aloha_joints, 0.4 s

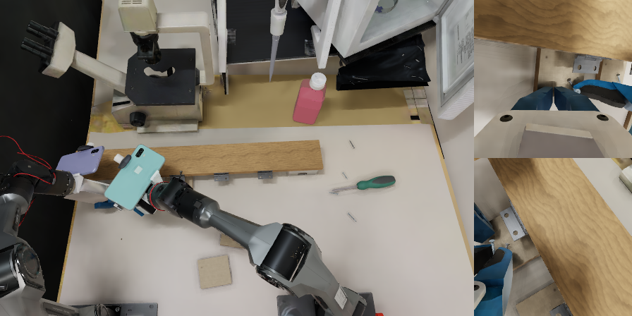R joints 56 121 -95 4 32 131, 307 203 27, 30 49 -82, 85 -52 0, 3. L joints 23 102 -61 -36 62 167, 309 249 24, 14 -53 -84, 13 -83 54, 2. Camera 31 -43 973, 38 -2 -92, -4 -100 1
[0.395, 1.773, -1.065, -0.637, 1.088, 2.919, 0.01, 0.973, 2.119, -1.664, 0.073, 0.566, 2.293, 0.02]

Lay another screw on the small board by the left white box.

[0.397, 1.774, -1.056, -0.635, 1.062, 2.918, 0.02, 0.974, 2.129, -1.666, 0.060, 0.549, 2.300, 0.13]
